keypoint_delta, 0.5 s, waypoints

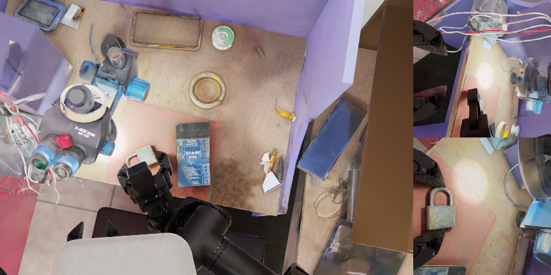R -168 1248 156, -30 68 66, 91 0 41, 73. L -262 1188 -7, -5 57 82, 100 0 6, 57. Camera 1254, 0 99 17, 100 0 0

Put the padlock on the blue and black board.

R540460500537500517463500483 L500500500503501501494501501
